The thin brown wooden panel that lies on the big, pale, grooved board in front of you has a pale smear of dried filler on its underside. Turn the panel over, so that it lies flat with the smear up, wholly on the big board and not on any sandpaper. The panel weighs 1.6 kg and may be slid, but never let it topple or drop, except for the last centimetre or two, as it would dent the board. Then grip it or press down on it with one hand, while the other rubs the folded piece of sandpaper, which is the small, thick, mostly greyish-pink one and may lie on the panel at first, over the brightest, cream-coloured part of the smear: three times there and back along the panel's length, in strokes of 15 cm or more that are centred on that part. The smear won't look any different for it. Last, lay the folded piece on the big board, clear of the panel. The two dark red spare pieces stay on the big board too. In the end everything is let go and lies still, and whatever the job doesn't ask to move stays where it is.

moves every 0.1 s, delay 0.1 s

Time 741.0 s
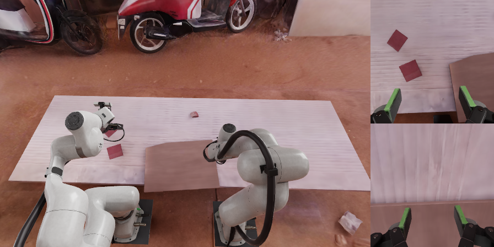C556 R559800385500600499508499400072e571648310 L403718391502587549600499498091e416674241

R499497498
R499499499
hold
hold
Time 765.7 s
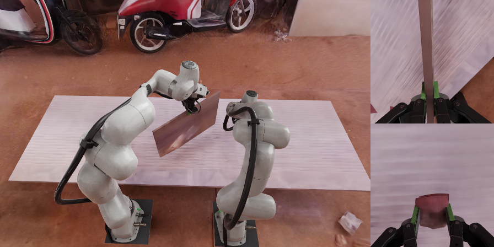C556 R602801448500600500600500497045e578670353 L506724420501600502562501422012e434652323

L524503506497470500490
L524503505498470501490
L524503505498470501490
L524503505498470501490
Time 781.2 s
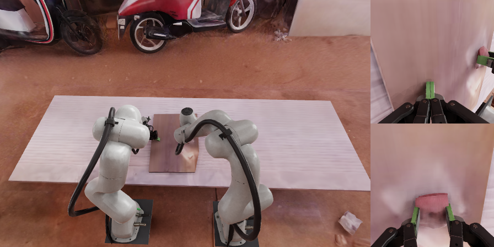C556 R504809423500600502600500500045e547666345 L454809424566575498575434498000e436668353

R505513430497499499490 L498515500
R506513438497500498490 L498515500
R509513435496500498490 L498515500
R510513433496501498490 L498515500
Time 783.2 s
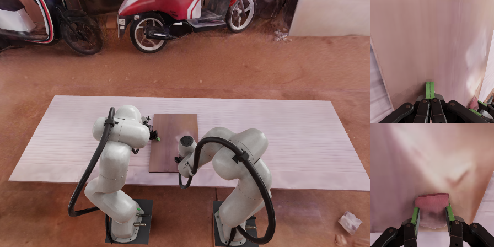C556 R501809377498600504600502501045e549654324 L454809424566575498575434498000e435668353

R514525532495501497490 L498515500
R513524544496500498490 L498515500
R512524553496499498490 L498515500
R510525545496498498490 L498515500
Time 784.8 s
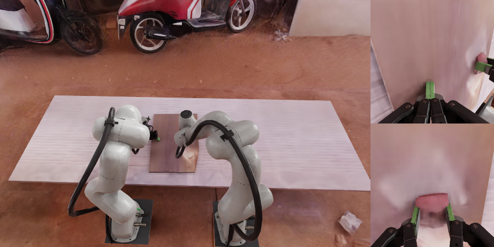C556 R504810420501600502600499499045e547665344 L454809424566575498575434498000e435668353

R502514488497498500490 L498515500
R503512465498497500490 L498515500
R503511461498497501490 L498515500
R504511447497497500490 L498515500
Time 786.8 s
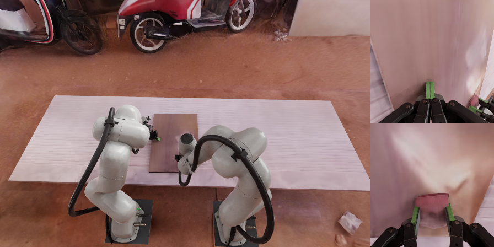C556 R501809379497600505600502502045e549654325 L454809424566575498575434498000e435668353

R515522486495501496490 L498515500
R514524509495501496490 L498515500
R514524512495501496490 L498515500
R514524527495501497490 L498515500
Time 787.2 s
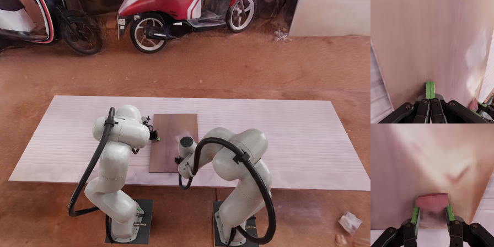C556 R501810376498600504600502502045e549654324 L454809424566575498575434498000e435668353

R513524541496501497490 L498515500
R512524552496500498490 L498515500
R511524545497499498490 L498515500
R509524546497499499490 L498515500
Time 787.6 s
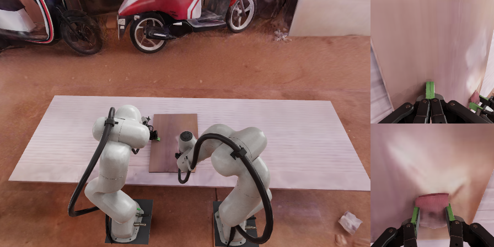C556 R502810385500600503600500499045e548655327 L454809424566575498575434498000e435668353

R507524546497498499490 L498515500
R507524551497498499490 L498515500
R506524544497498499490 L498515500
R506524545497498499490 L498515500
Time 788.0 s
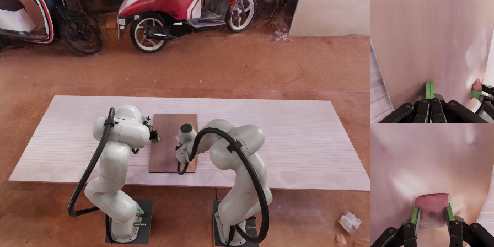C556 R503810397500600503600500499045e548658333 L454809424566575498575434498000e435668353

R505524547497498499490 L498515500
R504523551497498499490 L498515500
R504523543497498499490 L498515500
R504521545497498500490 L498515500
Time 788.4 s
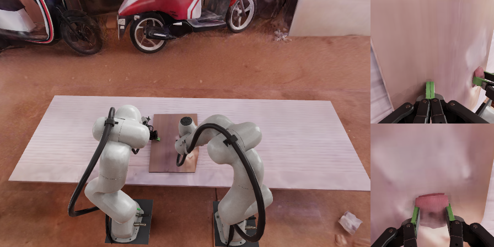C556 R503810409501600502600499499045e547662339 L454809424566575498575434498000e435668353

R503519546497497500490 L498515500
R503518551498497500490 L498515500
R502517543498498500490 L498515500
R502516514497498500490 L498515500
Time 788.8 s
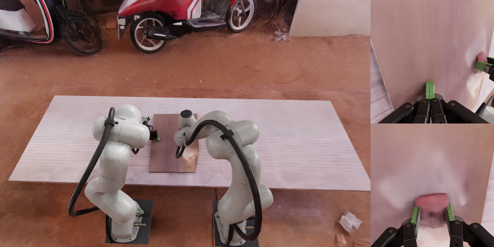C556 R504810421501600502600499499045e547666345 L454809424566575498575434498000e435668353

R502514485497498500490 L498515500
R503511463497498500490 L498515500
R503511460497498500490 L498515500
R503511446497498500490 L498515500
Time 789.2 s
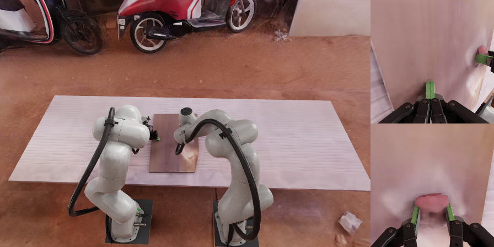C556 R504810424501600503600499499045e547667346 L454809424566575498575434498000e435668353

R504511435496498500490 L498515500
R506512427496499499490 L498515500
R507512434496500499490 L498515500
R508512432496501499490 L498515500
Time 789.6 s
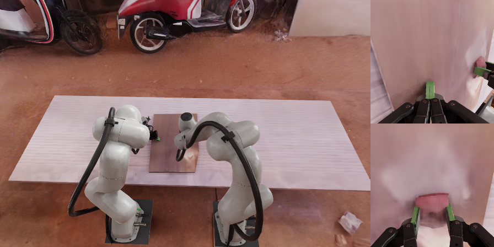C556 R503810414500600504600500502045e547663342 L454809424566575498575434498000e435668353

R509512431496502499490 L498515500
R510512428496502499490 L498515500
R510512436496502498490 L498515500
R511512434495501498490 L498515500
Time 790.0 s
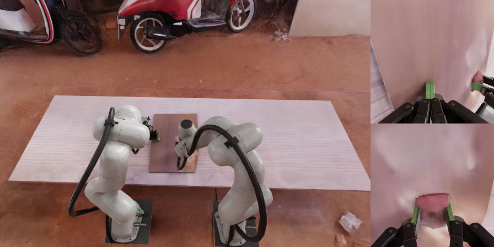C556 R502810402499600504600501502045e548660336 L454809424566575498575434498000e435668353

R511512432496501498490 L498515500
R511512428496501498490 L498515500
R512512436496502498490 L498515500
R513514433496501498490 L498515500
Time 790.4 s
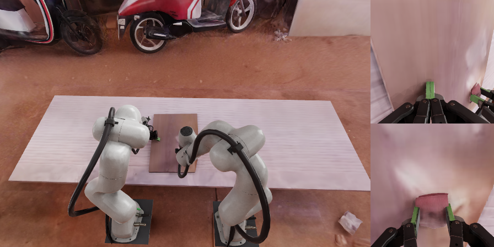C556 R502810390499600504600501502045e548657330 L454809424566575498575434498000e435668353

R513516432496501498490 L498515500
R513517428496501498490 L498515500
R514518434495501497490 L498515500
R515520460495501496490 L498515500
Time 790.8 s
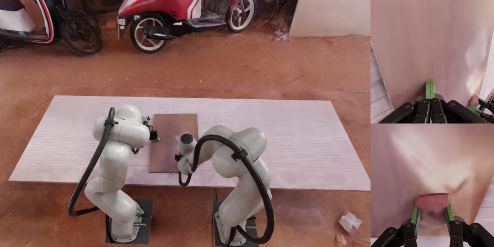C556 R501810379497600504600502502045e549654325 L454809424566575498575434498000e435668353

R515522487495501496490 L498515500
R514524509495501496490 L498515500
R514524511495501496490 L498515500
R514524526495501497490 L498515500
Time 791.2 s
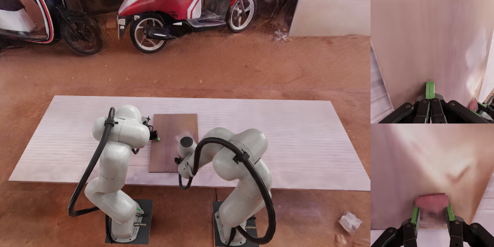C556 R501810376498600504600502502045e549654324 L454809424566575498575434498000e435668353

R513523540496501498490 L498515500
R512523551497500498490 L498515500
R511524543497499498490 L498515500
R509523543496499498490 L498515500
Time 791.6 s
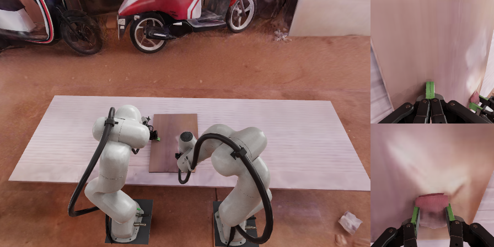C556 R502810384499600503600501499045e548655327 L454809424566575498575434498000e435668353

R507523545496498498490 L498515500
R507523549497498499490 L498515500
R506523542497498499490 L498515500
R506523538497498499490 L498515500
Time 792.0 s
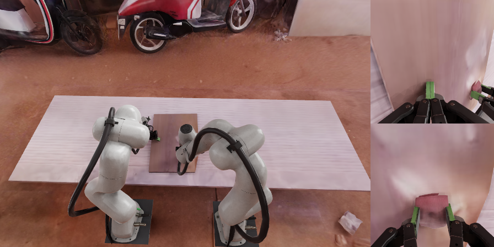C556 R503810396500600502600500499045e548658333 L454809424566575498575434498000e435668353

R505523532497498499490 L498515500
R505523530498498500490 L498515500
R505522527498498500490 L498515500
R505522524498498500490 L498515500
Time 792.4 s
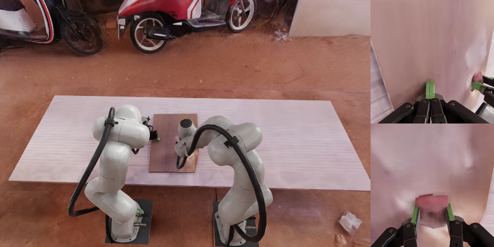C556 R503810404500600502600500499045e547660337 L454809424566575498575434498000e435668353

R506522521497498500490 L498515500
R506522519497498500490 L498515500
R505522518497498500490 L498515500
R505522516497498500490 L498515500
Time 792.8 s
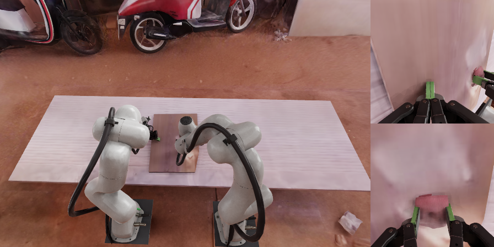C556 R503810408501600502600500499045e547662339 L454809424566575498575434498000e435668353

R505522516498498500490 L498515500
R505522513498498500490 L498515500
R505522510498498500490 L498515500
R505522508498497500490 L498515500
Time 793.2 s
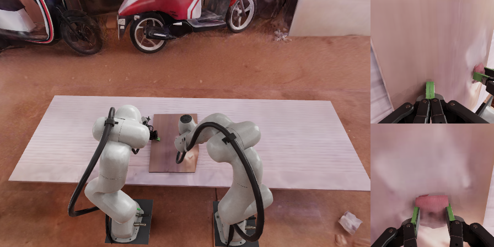C556 R503810411501600502600499499045e547663340 L454809424566575498575434498000e435668353

R505522507498497500490 L498515500
R505522507498497500490 L498515500
R505522507498497500490 L498515500
R505522507498497500490 L498515500
R505522507498497500490 L498515500
R505522507498497500490 L498515500
R505522507498497500490 L498515500
R505522507498497500490 L498515500
R505522507498498500490 L498515500
R505522507498498500490 L498515500
R505522507498498500490 L498515500
R500500500500500500490 L500500500500500500500
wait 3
R503508505499498500490 L500505500
R505515509497497500490 L500509500
R505517524497497500490 L500509500
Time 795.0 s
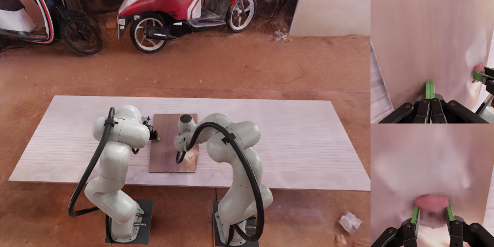C556 R503810411501600502600499499045e547663341 L454809424566575498575434498000e435668353

R504518537497497500490 L500509500
R503519534497498500490 L500509500
R502517535497498501490 L500509500
R501515534497498501490 L500509500
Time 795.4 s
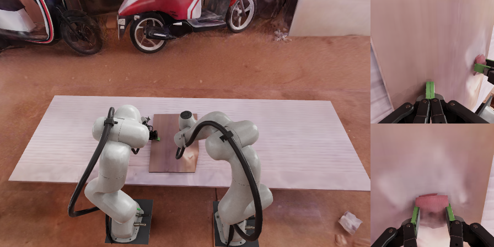C556 R504810419501600502600499500045e546665344 L454809424566575499575434498000e435668353

R501509525497498501490 L500509500
R501504517497499501490 L500509500
R505490509497499501490 L500509500
R509476503497499501490 L500509500
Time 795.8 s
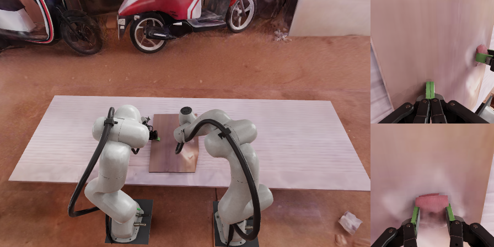C556 R504810426501600502600499500045e546667347 L454809424566575499575434498000e435668353

R510471501 L500509500
R524473498 L500499500
R536479495 L500488500
R545486493 L500480500
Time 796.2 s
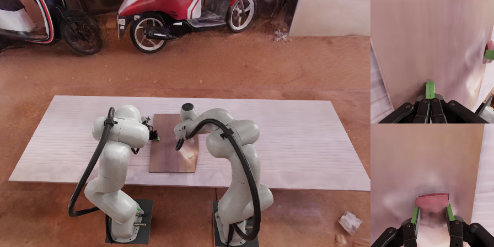C556 R507804428501600501600499500045e548666346 L454809424566575499575434498000e435668353

R552493490 L496466498500500501540
R553495489 L492452495499501500540
R550495489 L489442492499500500540
R548495490 L484438489499500499540
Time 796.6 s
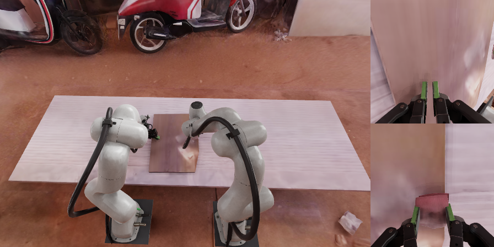C556 R522803428502600500600498500045e553663344 L452805426565576499576435497019e433666351

R548495490 L481438484498500498540
R547495490 L480443479498500497540
R546498491 L481448478498500496540
R543500491 L483453478498500496529
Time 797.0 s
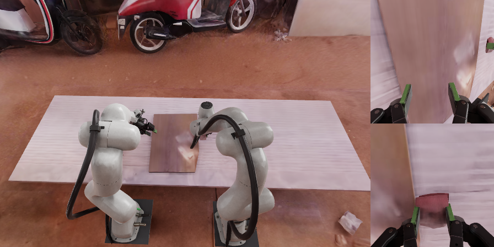C556 R536804428502600499600498500045e558662343 L444792428564577500577436497068e428660344

R537501491 L486459478497500497516
R527500491 L492467480497501497500
R516504492 L498474481497501497500
R509507493 L502481482497501497500
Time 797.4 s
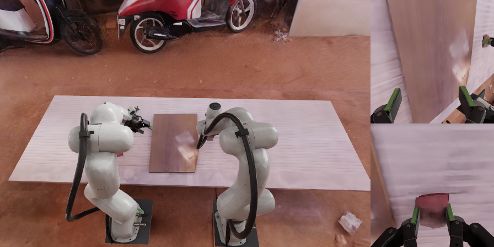C556 R547806427502600499600498500045e561661343 L438783427564577501577436497090e423656339

R505510493 L503485482497501498500
R503509494 L503486483497501498500
R503511495 L503486483497501498500
R502512497 L503485484497500498500
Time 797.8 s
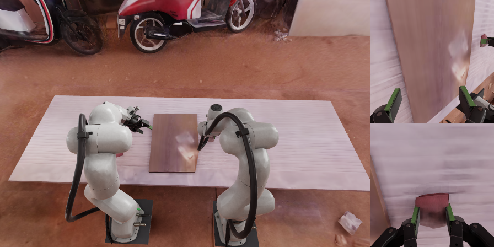C556 R549807426502600499600498500045e562661343 L438783426564576501576436496090e422656338

R502513498 L504485484497500498500
R502514498 L504485484497500498500
R502513498 L504485484497501498500
R502511498 L504485484498501498500
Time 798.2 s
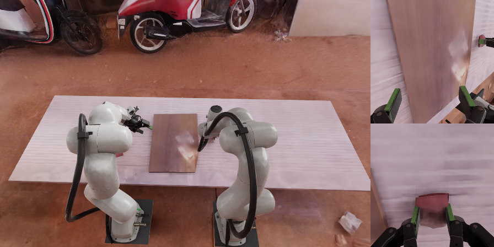C556 R549810426502600499600498500045e561662344 L438783426564577501577436497090e422656338

R502508499 L504485484498501498500
R502506499 L504485484498501498500
R502504500 L504485484498501498500
R502503500 L504485484498501498500
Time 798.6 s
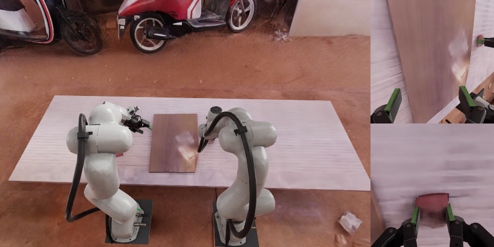C556 R549812425502600499600498500045e561663346 L438783426564577500577436497090e422656338

R502503500 L504485487498500497500
R502503500 L504486491
R502503500 L503490496
R502503500 L502494499
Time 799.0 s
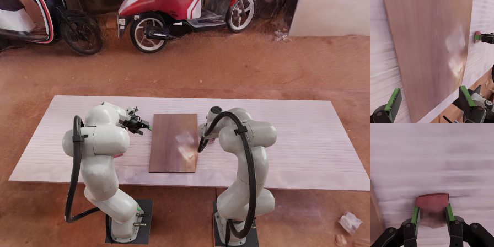C556 R549812425501600499600499500045e561663346 L439780422566575498575434498090e420654335

R502502499 L502497500
L501498501
L501498501
L501498502
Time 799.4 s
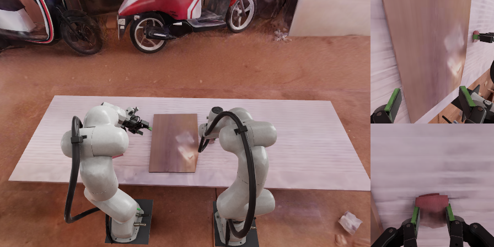C556 R550812426500600499600500501045e562664346 L439780422566575499575434498090e420654334

L501497502
L501497502
L501497502
L501497502
L501497502
L501497502
L501498502
L501498502
L500499502
hold
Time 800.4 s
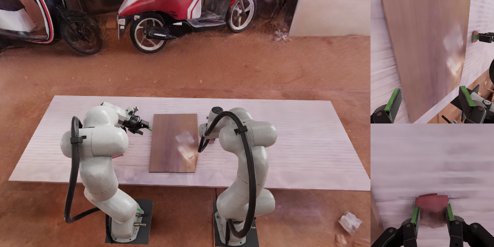C556 R549812425500600499600500501045e562664346 L439779422566575499575434498090e419654334

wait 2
R500499500500500500540
R500499500500500500540 L501500502
R500498500500500500540
R500498500500500500538
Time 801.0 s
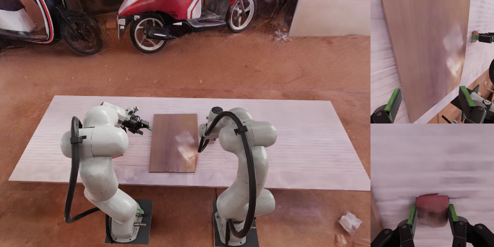C556 R549813425500600499600500501060e562664346 L439779422566575499575434498090e419654334

R500490500500500500524
R500482500500500500511
R500459496
R501437491
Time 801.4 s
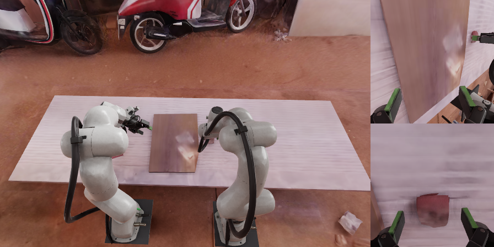C556 R549811426500600500600500501091e562663344 L439779422566575499575434498090e420654334

R502420483
R502411477
R503433477
R503459481
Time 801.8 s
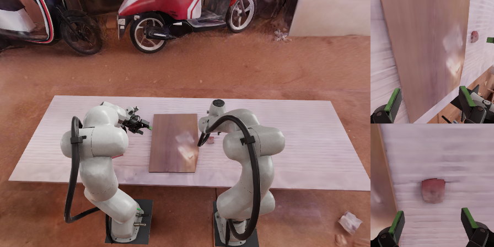C556 R548792424500600500600500501091e563656333 L439779422566575499575434498090e420654334

R504483486
R504498491
R503502495
R502500498
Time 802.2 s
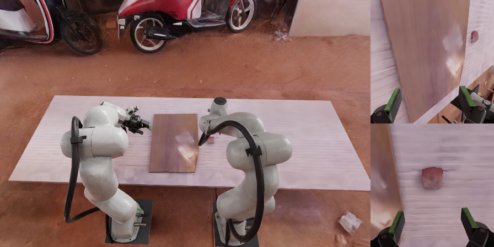C556 R549785421500600500600500501091e564652324 L439779422566575499575434498090e420654334

R502499500
R502498500
R502498500
R501498500
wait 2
R501498501
R501498502
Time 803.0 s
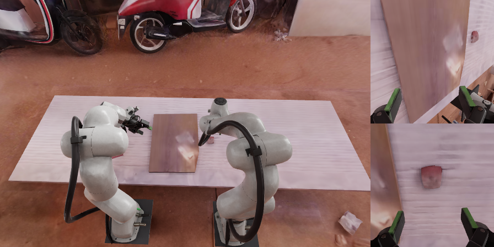C556 R549785420500600499600500501091e564652324 L439779422566575499575434498090e420654334

R500498502
R500498502
R500498502
R500498502
R500498502
R500498502
hold
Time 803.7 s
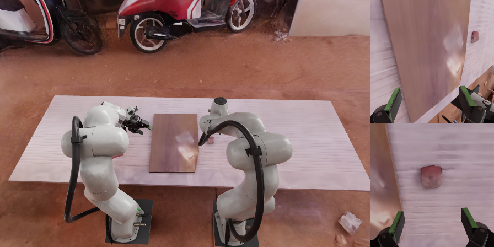C556 R549785420500600499600500501091e564652324 L439779422566575498575434498090e420654334

hold
hold
hold
hold
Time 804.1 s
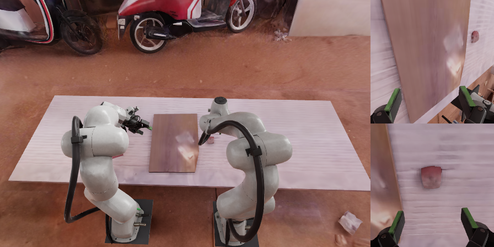C556 R549785420500600499600500501091e564652324 L439779422566575498575434498090e420654334

hold
hold
hold
hold
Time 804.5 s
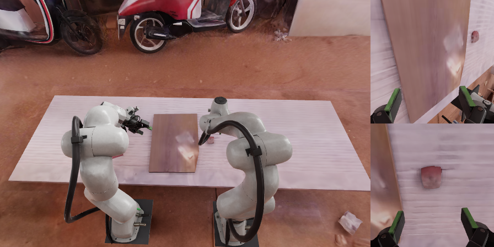C556 R549785420500600499600500501091e564652324 L439779422566575498575434498090e420654334

done
